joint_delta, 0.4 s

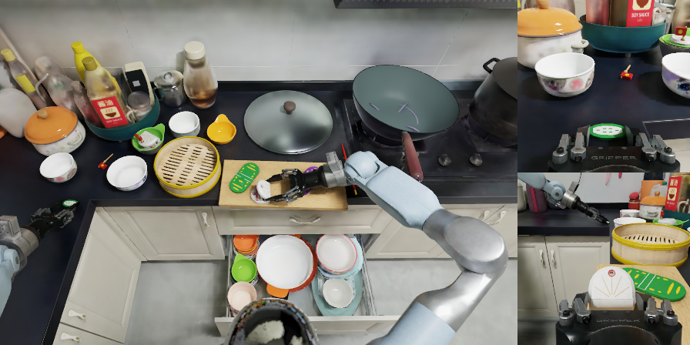R joints -121 -48 79 80 95 9 -59, 528 -10 50, -4 93 -36, 100 4 0, 66. L joints 57 36 16 -88 -120 -10 31, 504 631 8, 87 -8 -50, -9 -100 0, 50. Camera 2 18 891, 58 0 -82, 0 -100 0

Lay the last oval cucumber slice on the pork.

R500500500500500500500459 L493510502500495509507458
